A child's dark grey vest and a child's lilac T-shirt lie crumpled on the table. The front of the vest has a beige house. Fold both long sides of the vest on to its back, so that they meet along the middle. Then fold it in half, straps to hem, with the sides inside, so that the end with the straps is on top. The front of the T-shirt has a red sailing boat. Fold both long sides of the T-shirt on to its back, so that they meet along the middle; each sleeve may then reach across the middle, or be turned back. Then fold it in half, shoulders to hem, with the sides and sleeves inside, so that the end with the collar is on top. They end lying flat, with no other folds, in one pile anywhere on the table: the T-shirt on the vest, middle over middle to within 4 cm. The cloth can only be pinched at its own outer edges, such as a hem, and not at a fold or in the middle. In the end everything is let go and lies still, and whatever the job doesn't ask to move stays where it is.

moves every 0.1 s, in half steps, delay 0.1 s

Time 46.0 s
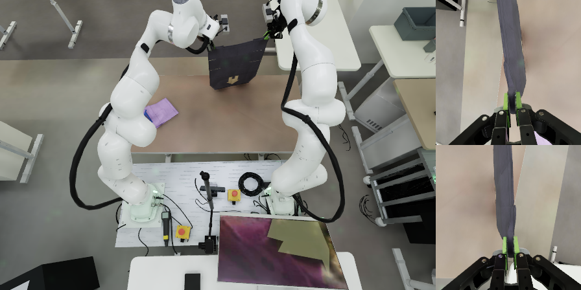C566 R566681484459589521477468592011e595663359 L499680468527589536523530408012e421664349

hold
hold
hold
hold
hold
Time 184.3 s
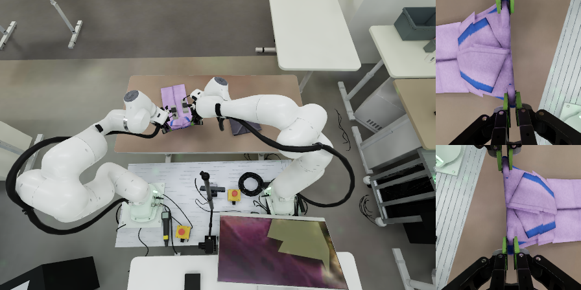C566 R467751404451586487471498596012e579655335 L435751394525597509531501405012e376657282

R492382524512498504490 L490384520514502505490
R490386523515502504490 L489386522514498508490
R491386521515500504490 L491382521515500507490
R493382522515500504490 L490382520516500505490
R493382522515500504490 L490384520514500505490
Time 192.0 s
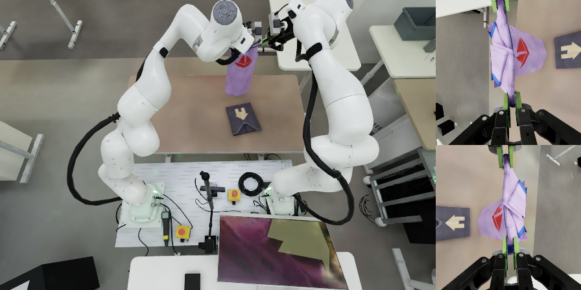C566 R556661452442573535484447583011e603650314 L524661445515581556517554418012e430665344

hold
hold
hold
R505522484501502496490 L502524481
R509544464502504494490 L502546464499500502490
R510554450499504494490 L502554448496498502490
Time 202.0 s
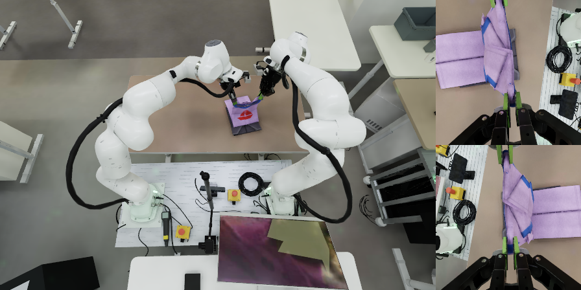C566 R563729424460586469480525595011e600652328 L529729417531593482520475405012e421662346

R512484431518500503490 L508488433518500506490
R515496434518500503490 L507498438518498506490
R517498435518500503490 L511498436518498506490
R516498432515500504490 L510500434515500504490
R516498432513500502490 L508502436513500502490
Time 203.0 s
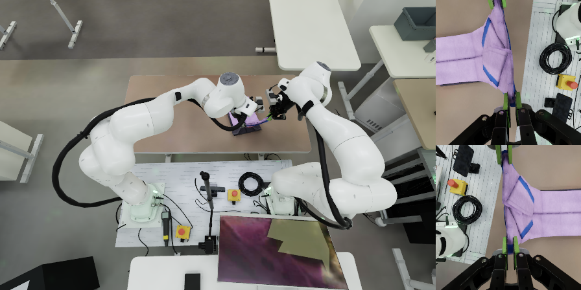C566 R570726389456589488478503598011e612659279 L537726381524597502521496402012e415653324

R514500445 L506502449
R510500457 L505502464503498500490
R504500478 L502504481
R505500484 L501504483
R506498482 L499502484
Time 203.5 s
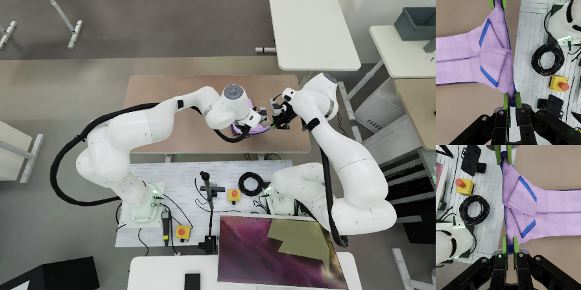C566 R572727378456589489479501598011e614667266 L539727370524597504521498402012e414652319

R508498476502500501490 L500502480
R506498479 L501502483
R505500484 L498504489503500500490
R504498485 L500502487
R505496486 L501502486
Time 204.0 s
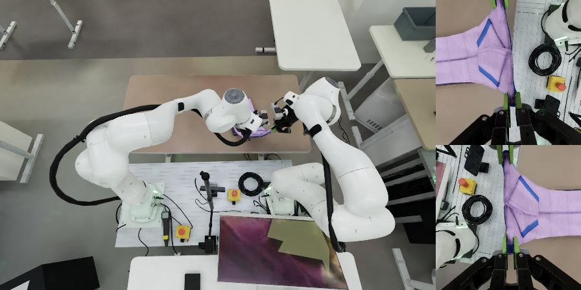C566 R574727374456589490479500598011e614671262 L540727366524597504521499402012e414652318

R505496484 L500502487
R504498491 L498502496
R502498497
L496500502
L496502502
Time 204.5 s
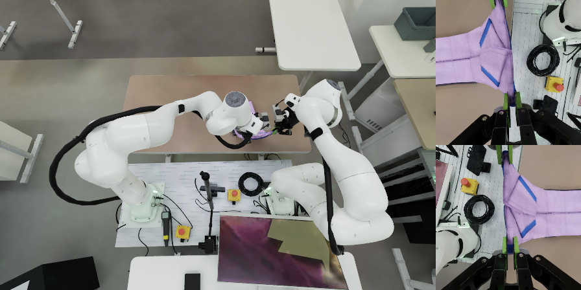C566 R574727372456589490479500598011e614673260 L541727364524597504521499402012e413652317

L496502502
hold
hold
hold
hold
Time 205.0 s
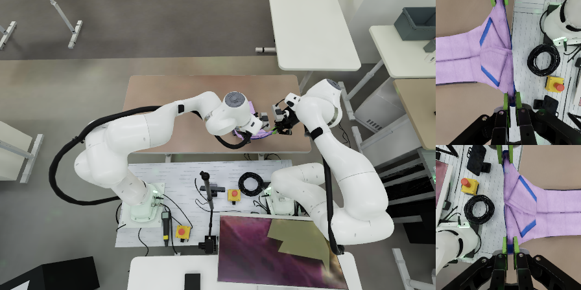C566 R574727372456589490479501598011e614671262 L540727364524597505521500402012e413652318

hold
R495496526492500497490 L495496526491500498490
R493494552484500495490 L491494551482500497490
R488492572478498493490 L490492570477500497490
R487490570479498494490 L493492562478502499490
R490486560481498495490 L494490554478502499490
R488488559481500495490 L491490558477502497490
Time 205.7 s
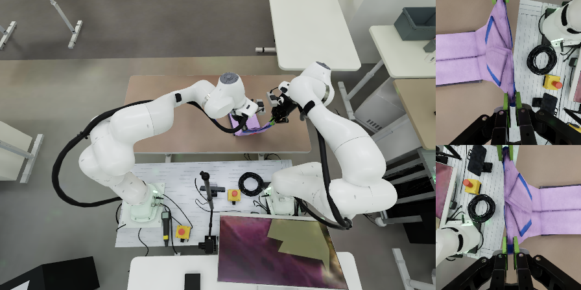C566 R572726385460589477479516596011e612658283 L537726378526596491522485404012e416653325

R487494563476500495490 L491496561474502495490
R486494565475500493490 L491496561472502494490
R486492565472498494490 L490496560472502494490
R484494563469500494490 L490496560469502494490
R484500563469500494490 L491502558469500494490
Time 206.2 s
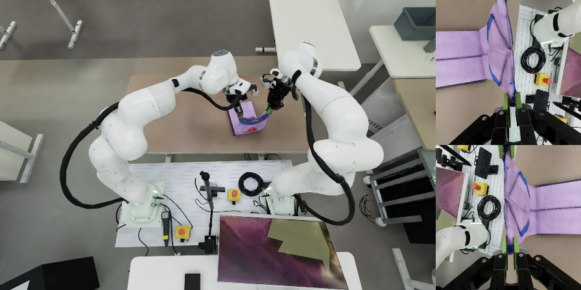C566 R569725401465583457481539590011e605651314 L534725394530590468520462410012e420659339

R484502563471500495490 L491506561469500494490
R486504562474500495490 L491510558473502492490
R486508562476500495490 L491512558475502493490
R486516562476500495490 L491518558475500493490
R485518559475500496490 L489520557475500493490
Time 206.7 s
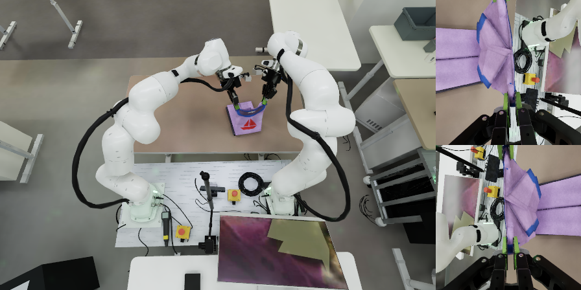C566 R566728417469572437484561578011e595657346 L531728410536577448518439422012e425672358

R486522558480500497490 L490526556480498493490
R486524558484500498490 L489528554484498491490
R484528553487502500490 L491530548489496492490
R487532553489502502490 L489534547489494492490
R490538550489502502490 L490540546489494492490
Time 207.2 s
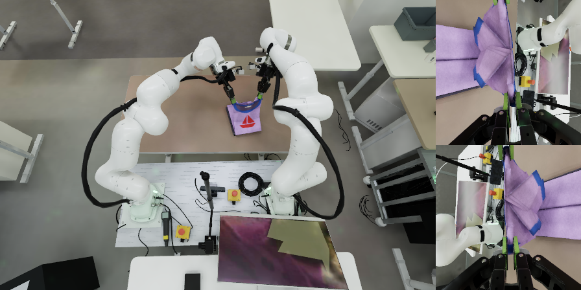C566 R563737431470561427486573567011e590672369 L528736424543566438515427433012e426687372

R488538546490502500490 L493544542490494490490
R487544543494504501490 L493548540495496494490
R489548542498504503490 L492550537499496494490
R490544533 L494546531
R491538528500504503490 L496544525501496498490
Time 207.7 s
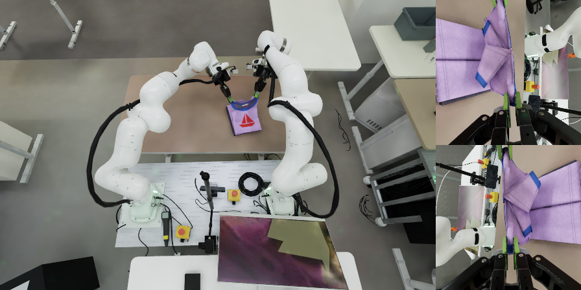C566 R561750443467556424486577562011e591689383 L525750435550560437514423437012e426698378

R491530521 L498536519
R493514512 L500518510
R494512511 L497516508500500497490
R493514510 L497518510
R494516511500502503490 L497520510
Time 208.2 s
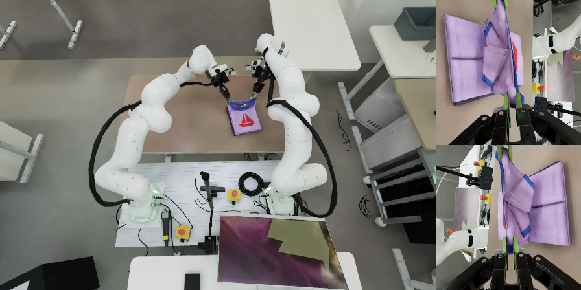C566 R560756446466556424487577563011e591695387 L524755438551560438514423437012e426702380

R494514511 L501516508501498498490
R497510510 L499510504e499502502
R496510509 L498510506
R494510508 L495514506
R494508508 L498514506
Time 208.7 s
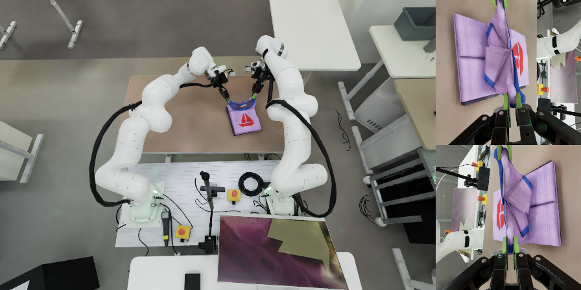C566 R560760448465556425486577563011e592699389 L524759440553560440514424437012e425703381

R496502505 L500508503
hold
R497496500
R496498499
R497498500
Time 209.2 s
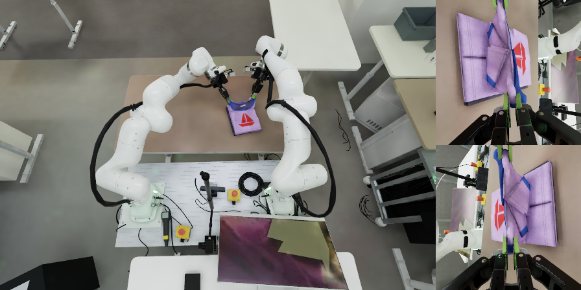C566 R559761448465555425486577563011e592701389 L524760441553560439514424437012e425705382

hold
hold
hold
hold
hold
R502500501500502500514 L499498502498498499514
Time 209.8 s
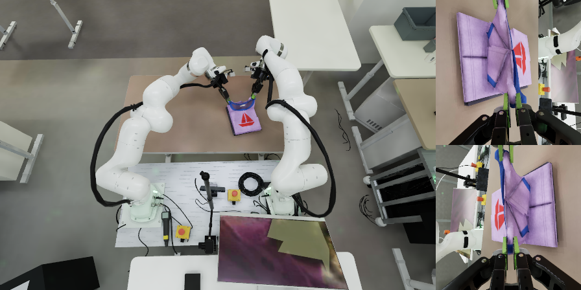C566 R559760448464555425486577563011e592700389 L524760441552560439514424437012e425705381

R500498503500502500509 L498496503498498499510
R513472522513500502515 L481470515514500501516
R525448539528498503507 L465446529528500506507
R533434523534498501511 L461434508534500508510
R530446493533498503507 L470448480532500507505
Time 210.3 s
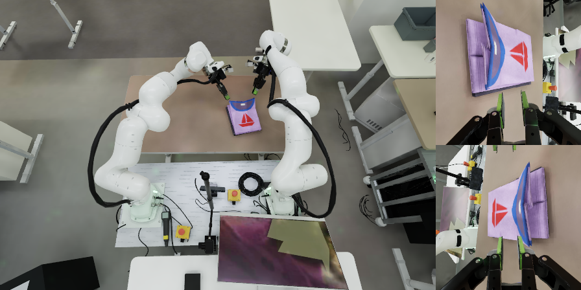C566 R562753454463564433485567572026e593695386 L520752445551568448516432428029e423696378

R525464474532496504510 L479468464532498507509
R525460474533498503505 L478458466532498507505
R528456476533498503509 L473454467532498507510
R528456476533498503505 L473458469534498505505
R528456476530498503509 L474460468534498505509
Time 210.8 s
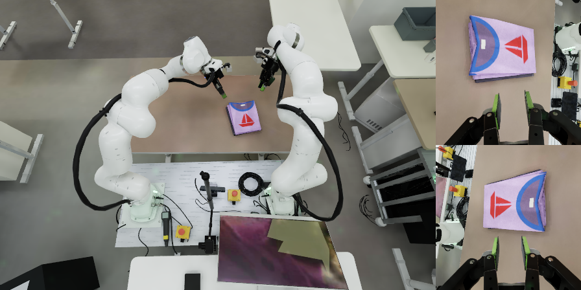C566 R569739450462580454482542589040e594668365 L514739438547583470519457412041e417669358

R529456479532498504505 L474456468532498507505
R527454478533498503510 L473456469532500507509
R527456478533498503506 L473456469532500507505
R516476485519498502505 L482476481519498505500
R506498495 L492498494504498501500
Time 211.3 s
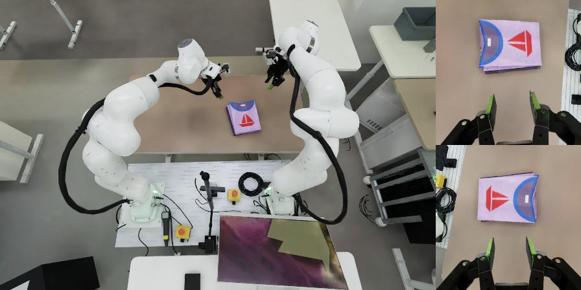C566 R575726445459589478479515597052e598655343 L509727430542590495520485403053e411655337

R501512506 L498512506
R501506506 L498504506
R503496502 L497494500
hold
hold
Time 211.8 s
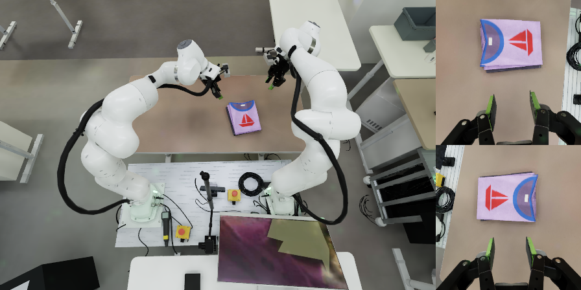C566 R576727445459589478479514597052e599654341 L508727430542590496521486403053e411655336

hold
hold
hold
hold
hold
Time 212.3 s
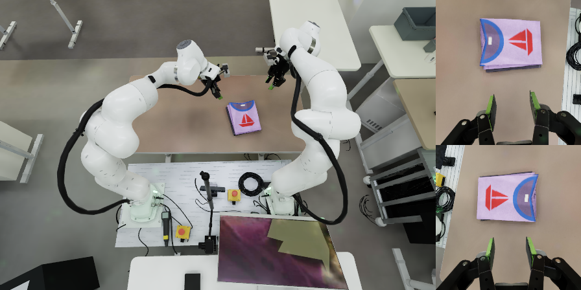C566 R576727445460589478479514597052e599654341 L508727430542590496521485403053e410655336

hold
hold
hold
hold
hold
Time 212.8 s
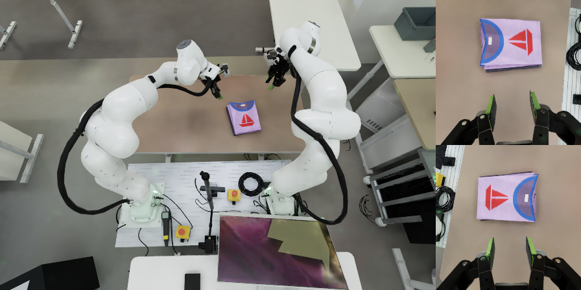C566 R576727445460589478479514597052e599654341 L508727430543590496521485403053e410655336

hold
hold
hold
hold
hold
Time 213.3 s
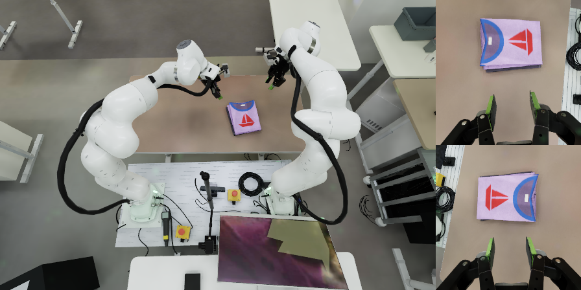C566 R576727445460589478479514597052e599654341 L508727430543590496521485403053e410655336

done
